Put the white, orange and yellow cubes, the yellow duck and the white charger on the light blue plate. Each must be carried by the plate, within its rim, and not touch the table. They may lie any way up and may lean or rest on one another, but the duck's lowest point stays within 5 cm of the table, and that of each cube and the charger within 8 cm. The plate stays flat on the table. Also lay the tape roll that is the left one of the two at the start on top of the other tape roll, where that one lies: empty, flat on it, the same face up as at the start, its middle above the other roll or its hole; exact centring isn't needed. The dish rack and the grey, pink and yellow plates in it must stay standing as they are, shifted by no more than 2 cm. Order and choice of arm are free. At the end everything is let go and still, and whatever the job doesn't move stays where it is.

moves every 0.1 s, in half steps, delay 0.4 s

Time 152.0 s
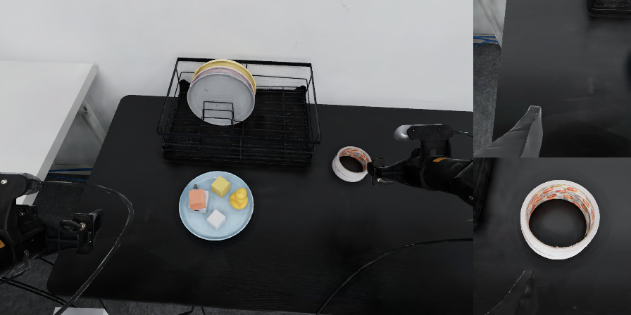C556 R585636338497577563600502502099 L434607298506577563600499492098

done
